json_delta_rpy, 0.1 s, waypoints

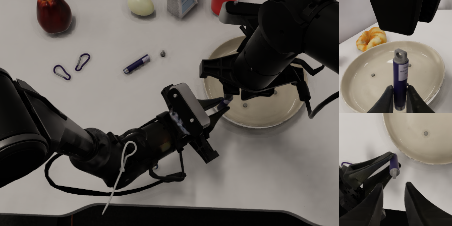R 279 -81 170, 9 17 -98, 5 -99 -16, 21. L 287 -61 89, 61 -73 -31, -79 -58 -19, 11. Camera -9 -8 715, 41 5 -91, 7 -100 -2

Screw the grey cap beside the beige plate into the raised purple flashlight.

{"right": {"position": {"x": 1.9, "y": -0.7, "z": 3.4}, "rotation": {"roll": -0.3, "pitch": -0.3, "yaw": 0.2}, "grip": 0.22}, "left": {"position": {"x": 0.1, "y": -0.3, "z": 1.6}, "rotation": {"roll": 0.2, "pitch": -0.3, "yaw": 0.1}, "grip": 0.00}}
